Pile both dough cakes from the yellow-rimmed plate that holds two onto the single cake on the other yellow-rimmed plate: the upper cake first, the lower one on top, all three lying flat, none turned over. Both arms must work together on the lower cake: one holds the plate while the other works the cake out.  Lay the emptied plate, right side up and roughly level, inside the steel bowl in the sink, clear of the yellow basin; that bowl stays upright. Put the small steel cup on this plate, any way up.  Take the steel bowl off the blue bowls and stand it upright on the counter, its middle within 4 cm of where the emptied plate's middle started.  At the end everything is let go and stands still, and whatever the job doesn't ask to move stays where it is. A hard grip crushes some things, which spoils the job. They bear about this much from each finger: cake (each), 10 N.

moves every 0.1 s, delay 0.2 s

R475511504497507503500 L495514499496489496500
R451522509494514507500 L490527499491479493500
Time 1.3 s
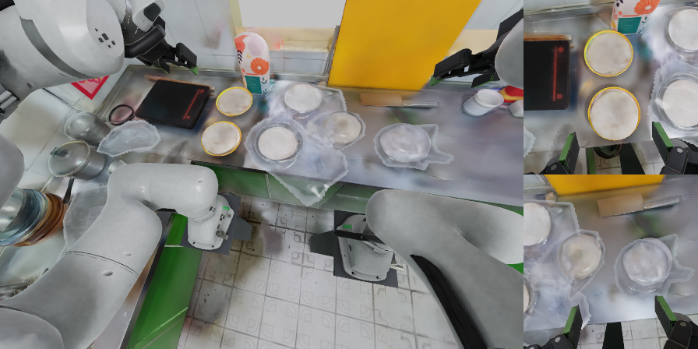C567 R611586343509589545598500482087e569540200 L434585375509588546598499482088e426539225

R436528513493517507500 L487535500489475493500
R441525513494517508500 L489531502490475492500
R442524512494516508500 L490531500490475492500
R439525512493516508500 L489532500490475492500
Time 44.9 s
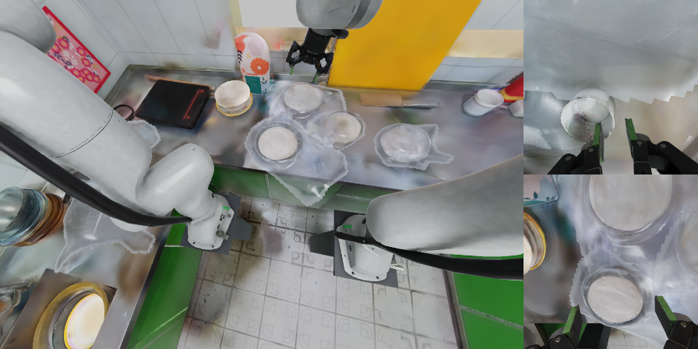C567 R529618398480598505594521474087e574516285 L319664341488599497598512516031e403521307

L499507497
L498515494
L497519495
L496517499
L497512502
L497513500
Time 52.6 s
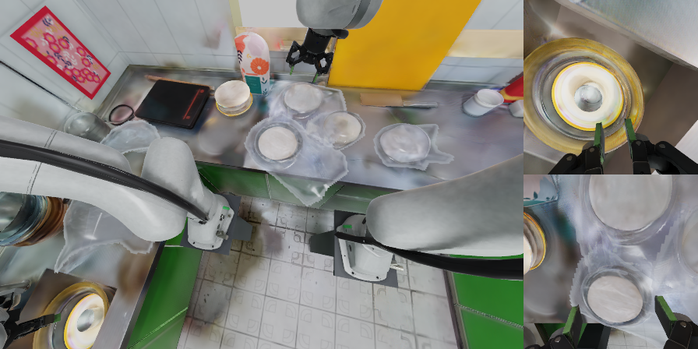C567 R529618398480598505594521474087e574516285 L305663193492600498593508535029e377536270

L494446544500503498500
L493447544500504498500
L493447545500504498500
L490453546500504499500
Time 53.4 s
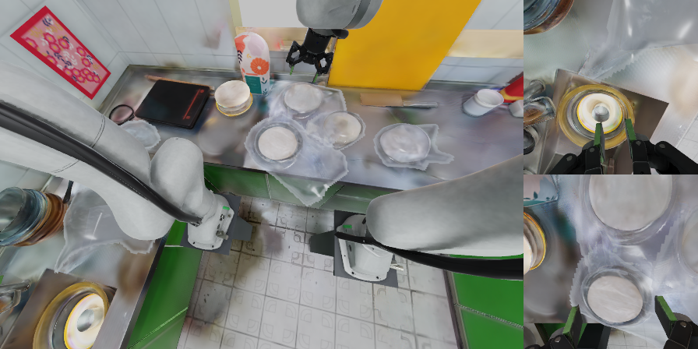C567 R529618398480598505594521474087e574516285 L297622230494600499597506522029e403518280

L476498556499508507500
L475499556499508507500
L475498556499507508500
L481501553499506510500
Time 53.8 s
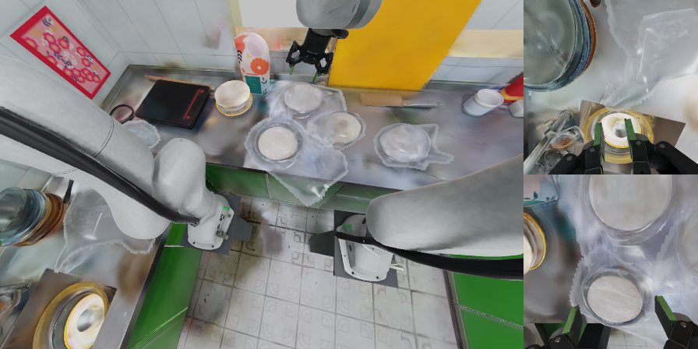C567 R529618398480598505594521474087e574516285 L287619254485599499598515511029e407516283

L485505548499505511500
L494512538499502513500
L497515534499500514500
L501510519499500509500
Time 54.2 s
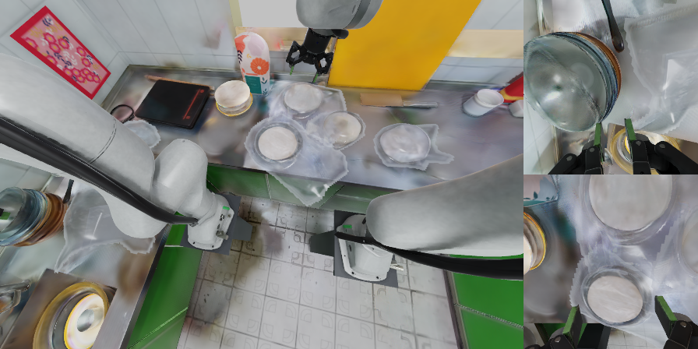C567 R529618398480598505594521474087e574516285 L279620275471596500596529502029e408516286

L502503506
L500496497
L501498499
hold
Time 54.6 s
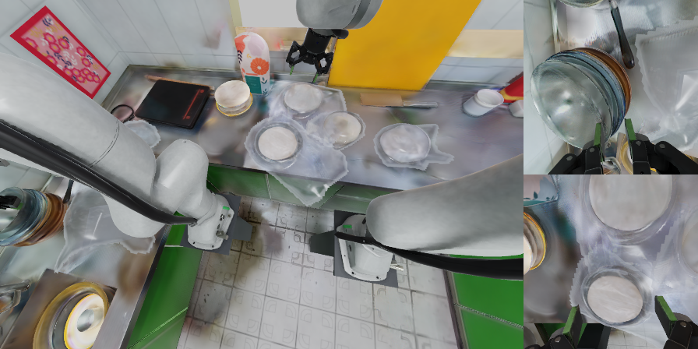C567 R529618398480598505594521474087e574516285 L278623282461592499592539502029e409515286

hold
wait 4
L495505505501493496500
L490509510501486493500
L485512511500487493500
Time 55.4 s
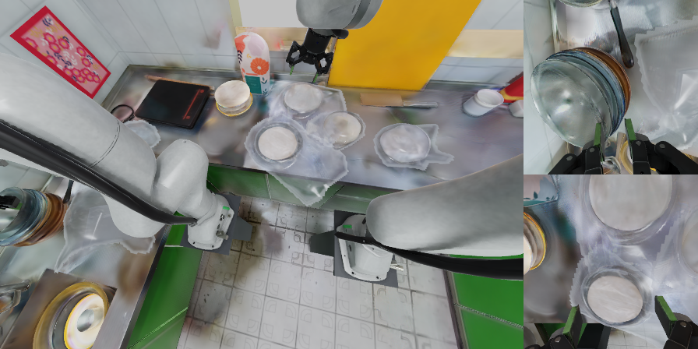C567 R529618398480598505594521474087e574516285 L279623282462592499592538504029e409516286

L486512509500490495500
L494512501500495497500
L495511500
L495512500
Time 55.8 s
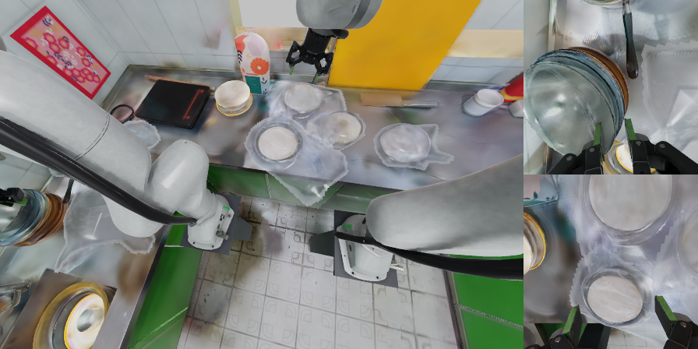C567 R529618398480598505594521474087e574516285 L275627285470595494593531519029e402518291

L494514500
L495510499
L497506499
L498502500501500500472
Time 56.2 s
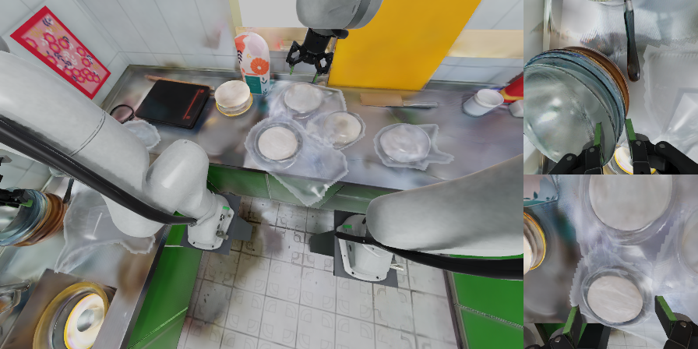C567 R529618398480598505594521474087e574516285 L273632285471595493593530519029e398520293

L498502500501500500472
L498502500500500500475
L498501500500500500485
L498501500500500500495
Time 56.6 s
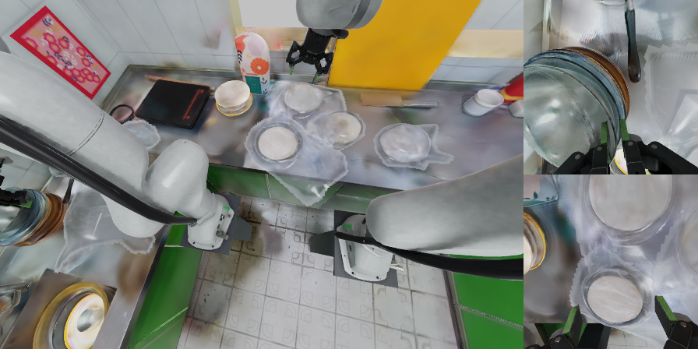C567 R529618398480598505594521474087e574516285 L273633285471595494593530520010e397520294

hold
hold
hold
hold
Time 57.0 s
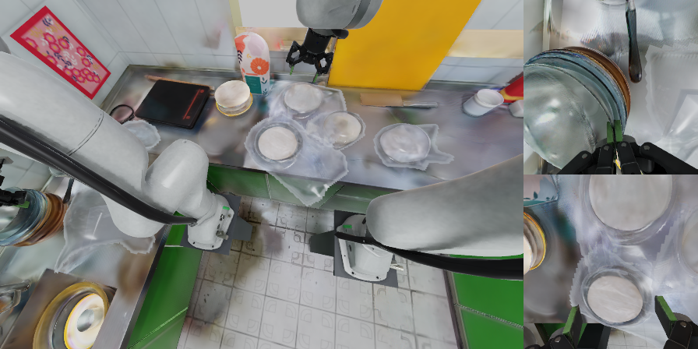C567 R529618398480598505594521474087e574516285 L272634285471595494593530520003e397521294

hold
L499487500
L498475500
L498456499
L500449499
L508457516499500499497
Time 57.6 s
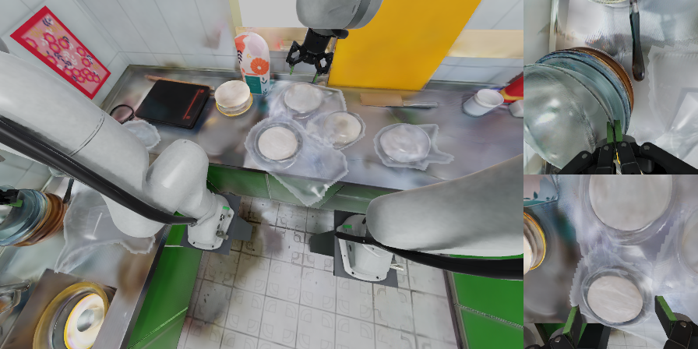C567 R529618398480598505594521474087e574516285 L271630285471595494593530520003e398520293

L516470532498501498497
L525485553497501498497
L529490560497501497497
L533492564497501497497
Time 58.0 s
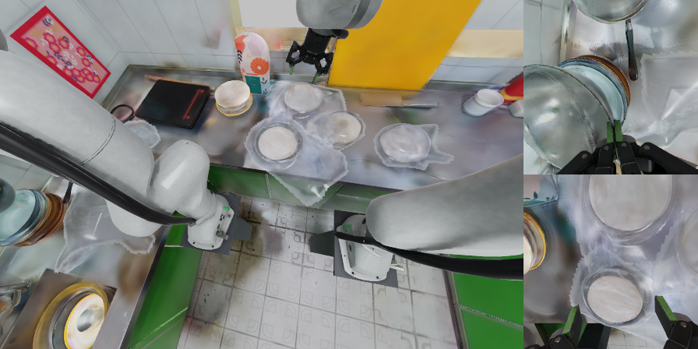C567 R529618398480598505594521474087e574516285 L275612295472596493594528518003e407516290

L533492563497501497497
L539495560496501498497
L545498560496502499497
L551501559496502500497
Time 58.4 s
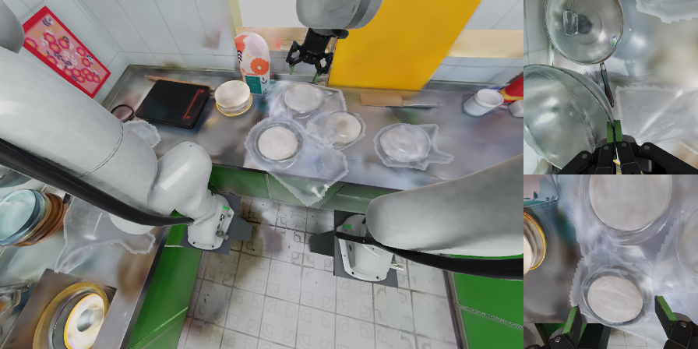C567 R529618398480598505594521474087e574516285 L289609322477597490596525514004e413515290

L553502558496502499497
L553502558495502499497
L552502560496502500497
L552502559496502500497
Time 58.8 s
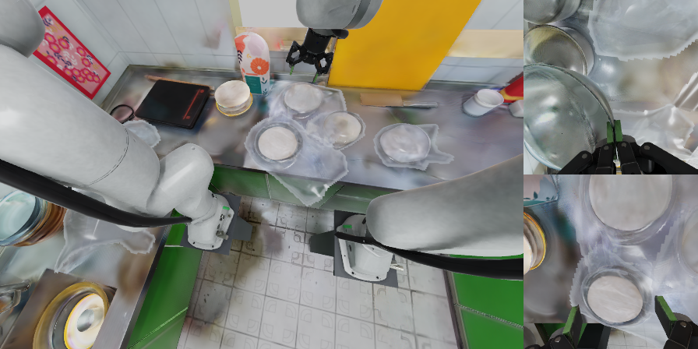C567 R529618398480598505594521474087e574516285 L310610347478596485597523509004e419514291

L551502558496502499497
L553503555496502500497
L556504552497503501497
L565507540498503502497
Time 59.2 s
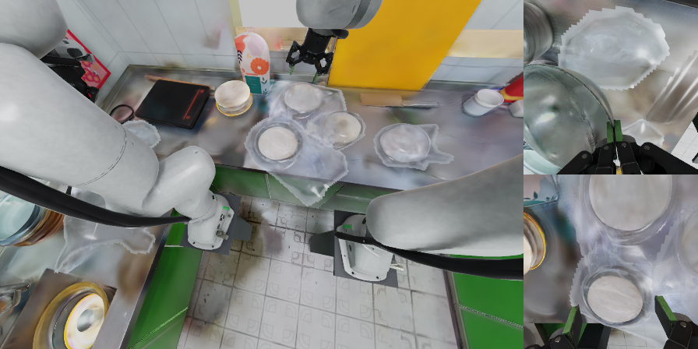C567 R529618398480598505594521474087e574516285 L332612372478596481597523504004e422514296

L568509532499503504497
L572511526500503505497
L573511525501503506497
L573511524502503505497
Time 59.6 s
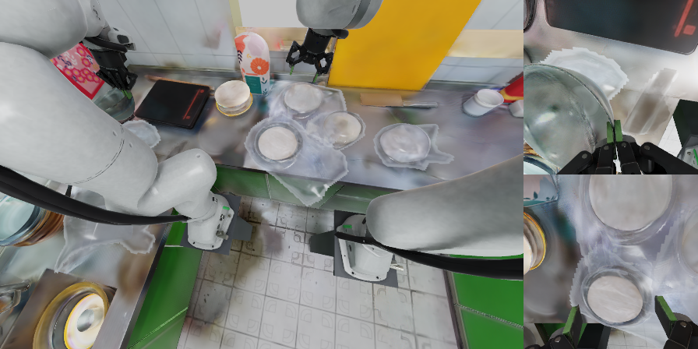C567 R529618398480598505594521474087e574516285 L356615388476595479597524499004e424514300

L572512523502503505497
L569513510503503504497
L567515499504503504497
L564518480506502504497
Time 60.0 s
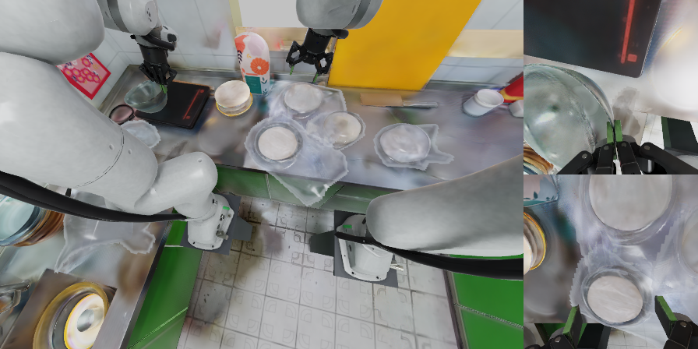C567 R529618398480598505594521474087e574516285 L392621399469593483595531494004e431514299

L562519469507502503497
L562520461508502503497e511497458
L562520462509502502497e507499460
L558523466507503502497
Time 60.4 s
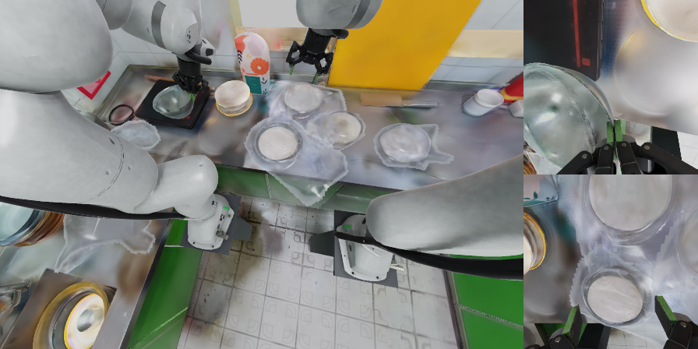C567 R529618398480598505594521474087e574516285 L419629391464593491593535493004e437513291

L551526470506503502497
L542533477504502501497
L537537482503501501497
L526541489
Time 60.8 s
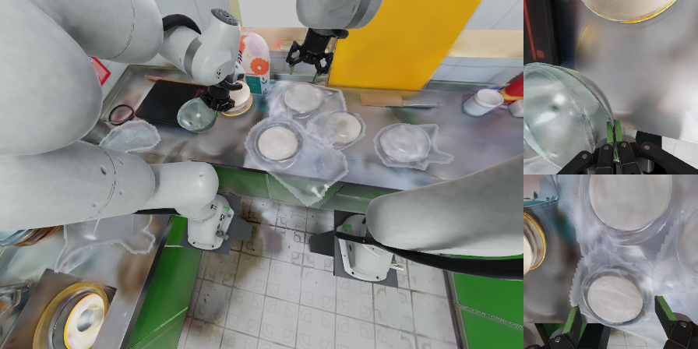C567 R529618398480598505594521474087e574516285 L440638379462592500592538492004e439513281

L522541492501501500497
L511535497
L503529500
L498519502
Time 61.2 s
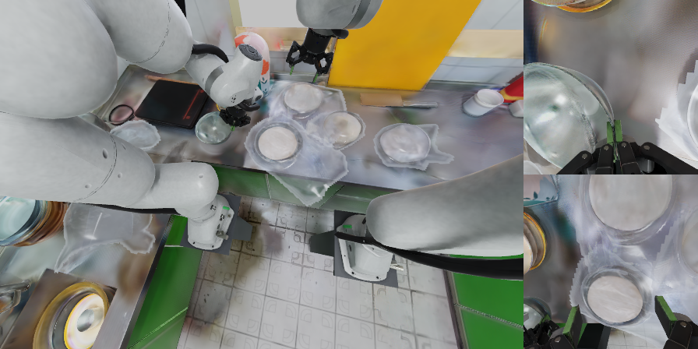C567 R529618398480598505594521474087e574516285 L454656372462592503592538491003e441513292

L500513502
L499504502
hold
hold
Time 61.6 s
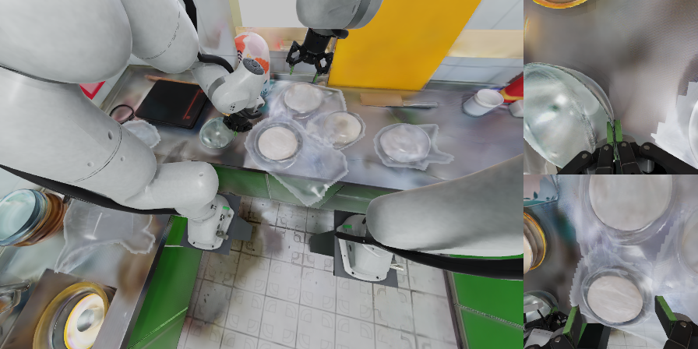C567 R529618398480598505594521474087e574516285 L454663372462592503592538492003e441514301

hold
hold
hold
hold
L500500500500500500527
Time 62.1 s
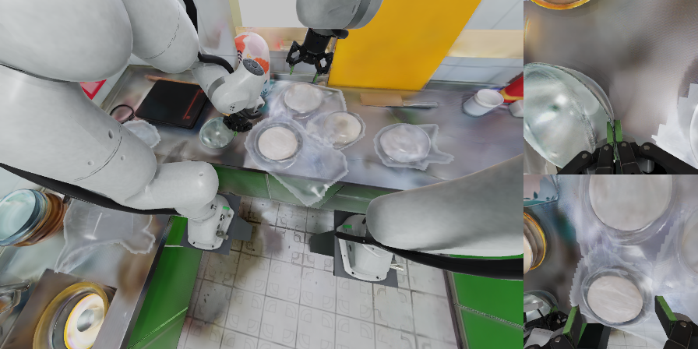C567 R529618398480598505594521474087e574516285 L454664372462592503592538492003e441514302

L500500500500500500527
L500500500500500500525
L500500499500500500515
L504491499500500500506
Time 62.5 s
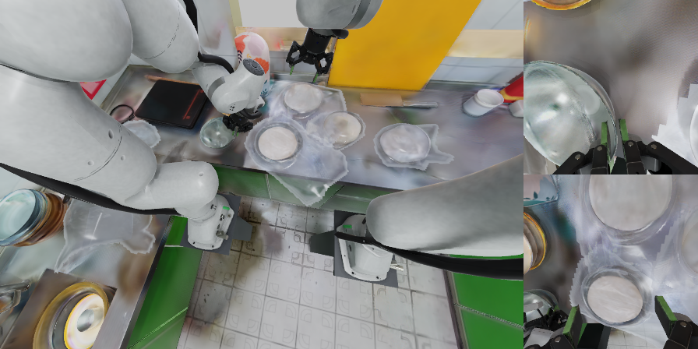C567 R529618398480598505594521474087e574516285 L454664372462592503592538492020e441514302

L508482499
L511470499499500499540
L511466500499500498540
L509462506499500494540
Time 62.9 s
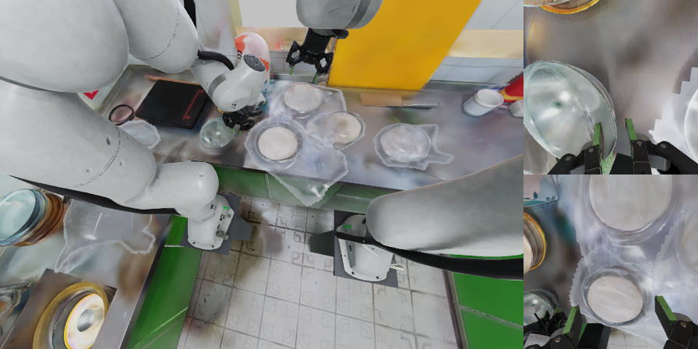C567 R529618398480598505594521474087e574516285 L455661373462592504592538492031e441514299

L507460510498500491540
L506458514498500488536
L506458514497500488525
L505476507498501493516
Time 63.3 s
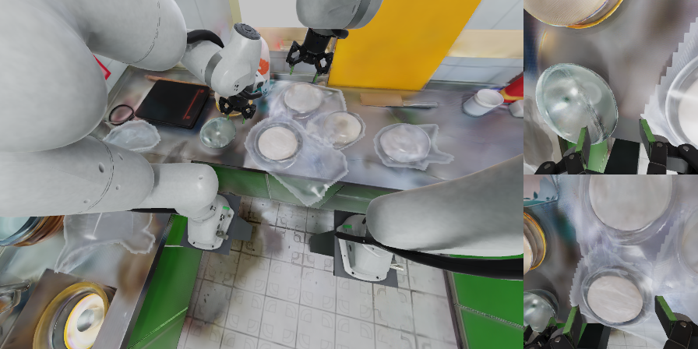C567 R529618398480598505594521474087e574516285 L459643376471596503595529492067e441513283

L502493500498501498507
L502505497
L501502500
hold
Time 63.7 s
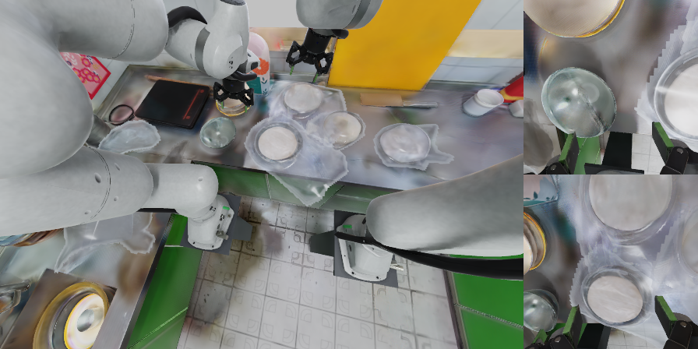C567 R529618398480598505594521474087e574516285 L461634379479598502597521490088e439513278

hold
hold
hold
hold
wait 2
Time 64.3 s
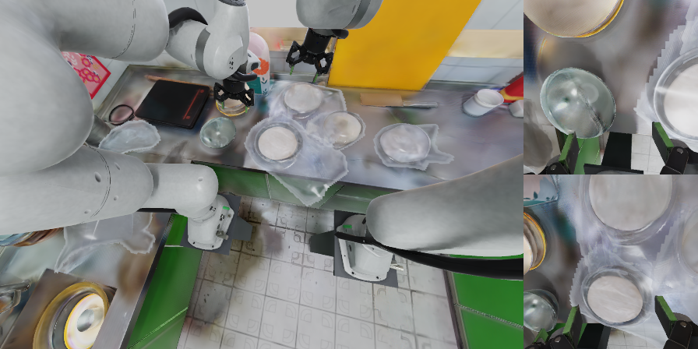C567 R529618398480598505594521474087e574516285 L461635379479598502597521490088e439513279

hold
hold
hold
hold
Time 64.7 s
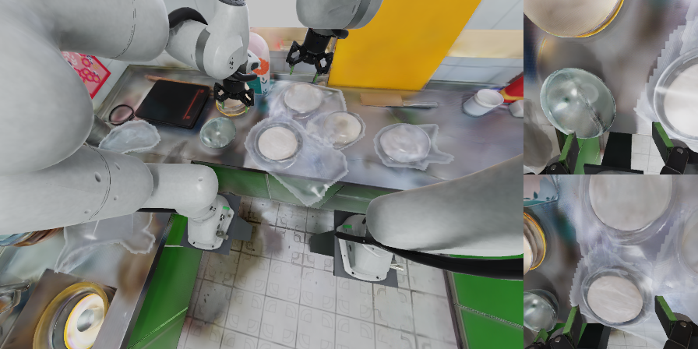C567 R529618398480598505594521474087e574516285 L461635379479598502597521490088e439513279

hold
hold
hold
hold
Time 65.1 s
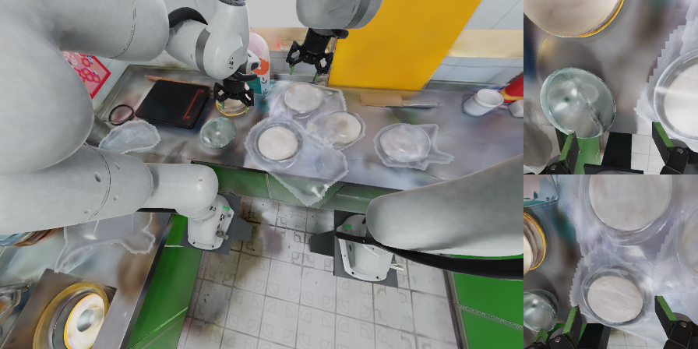C567 R529618398480598505594521474087e574516285 L461635379479598502597521490088e439513279

done
